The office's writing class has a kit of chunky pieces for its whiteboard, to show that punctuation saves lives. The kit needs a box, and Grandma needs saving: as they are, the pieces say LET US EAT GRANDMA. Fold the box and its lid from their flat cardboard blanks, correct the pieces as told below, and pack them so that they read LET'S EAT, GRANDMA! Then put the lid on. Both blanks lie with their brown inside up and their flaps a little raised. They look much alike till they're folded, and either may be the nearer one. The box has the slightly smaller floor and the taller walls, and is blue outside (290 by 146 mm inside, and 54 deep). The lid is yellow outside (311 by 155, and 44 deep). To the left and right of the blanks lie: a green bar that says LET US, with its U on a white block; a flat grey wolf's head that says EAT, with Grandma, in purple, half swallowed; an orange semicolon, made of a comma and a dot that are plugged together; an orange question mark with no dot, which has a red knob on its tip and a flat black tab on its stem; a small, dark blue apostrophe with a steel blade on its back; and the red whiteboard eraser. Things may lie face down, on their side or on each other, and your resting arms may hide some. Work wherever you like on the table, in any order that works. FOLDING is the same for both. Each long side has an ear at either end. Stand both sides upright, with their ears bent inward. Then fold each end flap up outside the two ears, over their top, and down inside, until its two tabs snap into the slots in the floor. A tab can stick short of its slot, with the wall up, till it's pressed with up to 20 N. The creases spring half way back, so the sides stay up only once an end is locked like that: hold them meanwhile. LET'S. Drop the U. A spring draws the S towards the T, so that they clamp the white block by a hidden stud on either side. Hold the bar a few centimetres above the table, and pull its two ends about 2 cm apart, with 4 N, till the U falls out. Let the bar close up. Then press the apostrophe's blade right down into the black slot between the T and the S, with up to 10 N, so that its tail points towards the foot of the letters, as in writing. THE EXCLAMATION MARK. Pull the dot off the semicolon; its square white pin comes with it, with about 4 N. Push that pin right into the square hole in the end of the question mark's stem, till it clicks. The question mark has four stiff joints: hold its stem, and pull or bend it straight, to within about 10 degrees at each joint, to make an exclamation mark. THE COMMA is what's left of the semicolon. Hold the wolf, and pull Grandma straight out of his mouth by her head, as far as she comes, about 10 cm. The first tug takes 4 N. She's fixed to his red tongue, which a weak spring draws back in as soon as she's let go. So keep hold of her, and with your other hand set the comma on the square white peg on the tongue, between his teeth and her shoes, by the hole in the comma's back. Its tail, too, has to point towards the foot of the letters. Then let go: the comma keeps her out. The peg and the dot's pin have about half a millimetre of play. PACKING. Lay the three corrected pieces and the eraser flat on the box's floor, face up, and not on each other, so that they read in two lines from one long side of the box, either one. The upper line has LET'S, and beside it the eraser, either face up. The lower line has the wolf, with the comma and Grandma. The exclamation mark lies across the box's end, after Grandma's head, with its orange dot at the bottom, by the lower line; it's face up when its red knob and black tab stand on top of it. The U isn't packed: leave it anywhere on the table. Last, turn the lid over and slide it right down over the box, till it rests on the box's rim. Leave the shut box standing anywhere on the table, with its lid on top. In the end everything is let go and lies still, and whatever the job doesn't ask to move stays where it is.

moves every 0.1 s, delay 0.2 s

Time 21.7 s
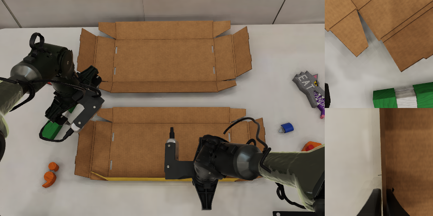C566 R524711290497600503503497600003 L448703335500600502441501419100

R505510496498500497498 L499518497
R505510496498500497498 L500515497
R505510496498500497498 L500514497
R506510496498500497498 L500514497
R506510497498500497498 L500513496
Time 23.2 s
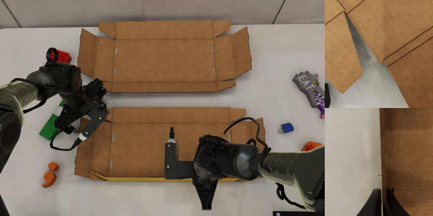C566 R524711290497600503503497600003 L448715335499600502441502419100

R505510496498500497498 L500502497
R506510496498500497498 L500501497
R506510496498500497498 L500501497
R506510497498500497498 L500501497
R506510496498500497498 L500501497
R505510496498500497498 L500501498
R505510496498500497498
R506510496498500497498
R506510497498500497498
R506510497498500497498 L507501501501508501500
R505510496498500497498 L513501504503516503500
R505510496498500497498 L518500506505523504500
R505510496498500497498 L519499509506526505500
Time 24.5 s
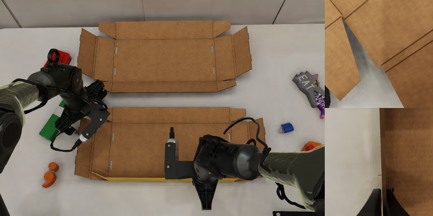C566 R524711290497600503503497600003 L451716334499600503434501425100

R506510496498500497498 L520496508502519507500
R506510496498500497498 L523494506498510508500
R505510497498500497498 L521495501496499506500
R505510497498500497498 L515497496496491504500
R505510496498500497498 L509498495497485503500
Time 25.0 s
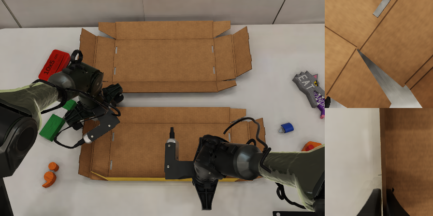C566 R524711290497600503503497600003 L458715336492600504421496439100

R505510496498500498498 L507498494498483503500
R505510496498500497498 L502495492504496496500
R505510496498500497498 L498493490511510489500
R505510496498500497498 L496493485515513487500
R505510497498500497498 L496493481515511487500
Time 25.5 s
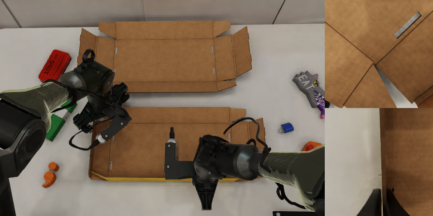C566 R524711290497600503503497600003 L460714333494600506427500431100

R505510497498500498498 L497499477510506491500
R505510497498500498498 L498504475506503494500
R505510496498500497498 L498505480502502498500
R505510497498500497498 L497505484
R505510497498500498498 L497505486496502502500
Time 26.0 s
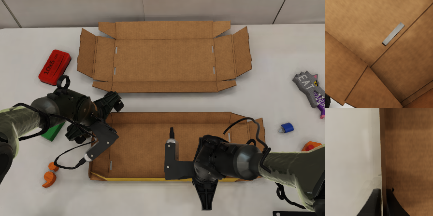C566 R524711290498600503503497600003 L460712329511596526425525439100

R505510497498500498498 L497505486495502503500
R505510497498500497498 L497505486495502503500
R505510497498500497498 L497505486495502503500
R505510497498500497498 L497505486495503503500
R505510496498500498498 L497505486495503503500
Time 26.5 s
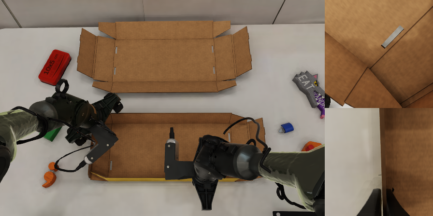C566 R524711290498600503503497600003 L460712329511596526425525439100

R505510496498500498498 L497505486495503503500
R505510497498500497498 L497505486495503503500
R505510497498500497498 L497505486495503503500
R505510497498500498498 L497505486495503503500
R505510497498500498498 L497505487496503503500
R505510497498500498498 L497505489496503502500
R506510497498500497498 L497504492497502502500
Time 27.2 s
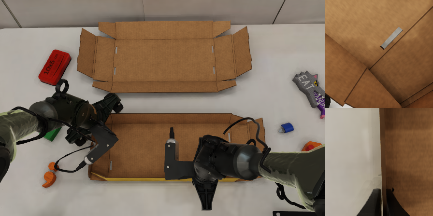C566 R524711290498600503503497600003 L460712328510596525425524439100

R505510497498500497498 L497504494
R505510497498500497498 L497504495
R505510497498500498498 L497504495
R505510497498500498498 L497504494
R505510497498500497498 L497504494
R505510497498500497498 L497504494
R505510497498500497498 L497504494
R505510497498500498498 L497504494
R505510497498500498498 L497503495
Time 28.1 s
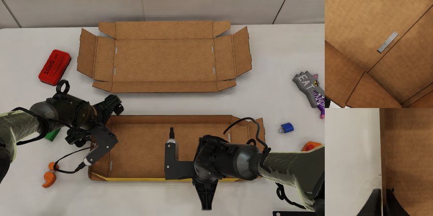C566 R524711290498600503503497600003 L460712327510597524423523440100

R505510496498500497498 L498503498
R505510497498500497498 L498502500
R506510497498500497498 L498501502
R505510497498500498498 L498501501
R505510497498500498498 L498501501
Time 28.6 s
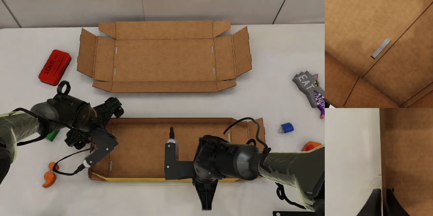C566 R524711290498600503503497600003 L460712326509597523423521440100

R505510497498500497498 L498501501
R505510497498500497498 L499501502
R505510497498500498498 L499501502
R505510497498500498498 L498501501
R505510497498500497498 L498501501
R505510497498500497498 L499501501
R505510497498500498498 L504501499497491495500
R505510496498500498498 L510501496493483490500
R505510497498500497498 L514500497492484493500
R506510497498500497498 L515499499494489497500
R505510497498500498498 L516495504496494500500
R505510496498500498498 L518492504497494501500
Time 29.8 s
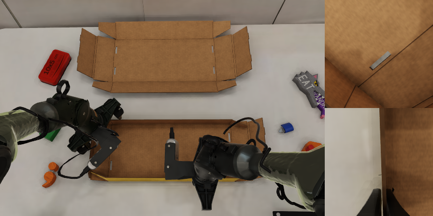C566 R524711290498600503503497600003 L462713323510598515431518430100

R505510497498500497498 L520491504497495501500
R505510497498500497498 L522490504496495501500
R505510497 L521490504498495499500
R505510497 L521491504500495497500
R505510497 L520492505502496496500
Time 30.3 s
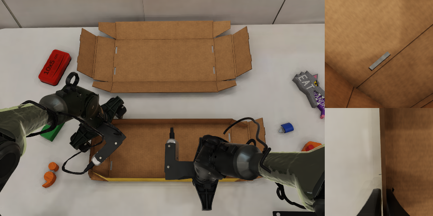C566 R524711289498600502502498600003 L462712323503600508431507428100

R504510497 L520492505503496495500
R504510497 L521493506503496495500
R504510497 L521493506503496495500
R504510497 L521493506503496495500
R504510497 L521493506503496494500
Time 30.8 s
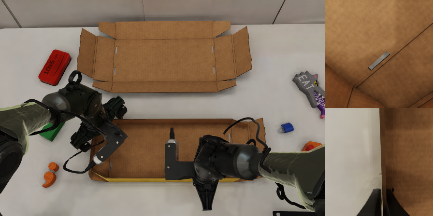C566 R524711289498600502502498600003 L462712323502600507431507428100

R504510497 L521493506503496494500
R504510497 L520493506503496494500
R504510497 L521493506503496494500
R504510497 L521493506503496494500
R504510497 L521493506503496494500
R504510497 L500500500500500500500
R504510497
R504510497 L502499500
R504510497 L502499500
R504510497
R504510497 L501500500
R504510497 L500499500500500500500
R504510497
R504510497
R504510497
R504510497
R504510497
R504510497
R504510497
R504510497
R504510497
R504510497
R504510497
R504510497
R504510497
R504510497
R504510497 L504498503500499499500
R504510497 L508495505501498497500
R504510497 L511493507501497496500
R504510497 L514491511502496495500
R504510497 L516491508501492497494
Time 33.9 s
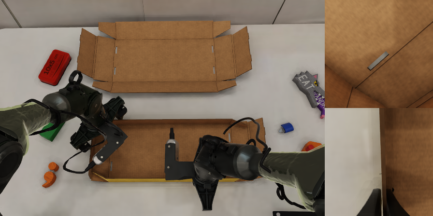C566 R524711289498600502502498600003 L462712322501600506432505427100

R504510498 L518491504499487499494
R504510498 L519491502498482500494
R504510498 L521491501497479500495
R504510498 L522493502498482498500
R503510499 L524493503499480497500
